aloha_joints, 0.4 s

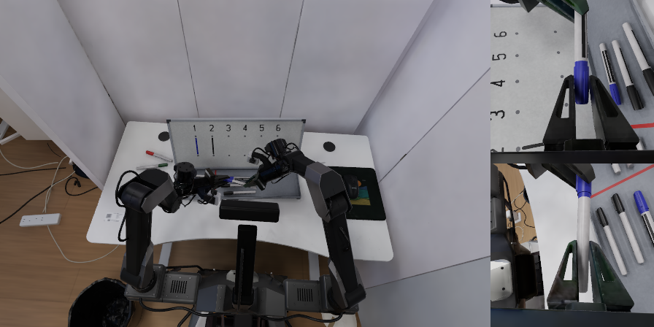R joints 31 130 -103 36 42 -29, 346 12 144, -15 75 -64, 89 -19 -42, 12. L joints -20 115 -30 -64 -37 88, 358 93 141, 47 -81 -34, -46 11 -88, 15. Camera -109 5 1059, 51 2 -86, 8 -100 3
[-0.354, 2.002, -0.520, -1.124, -0.640, 1.536, 0.17, 0.545, 2.271, -1.796, 0.634, 0.726, -0.509, 0.14]

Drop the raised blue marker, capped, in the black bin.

[-0.327, 1.998, -0.517, -1.115, -0.663, 1.547, 0.00, 0.530, 2.255, -1.764, 0.630, 0.735, -0.530, 0.00]
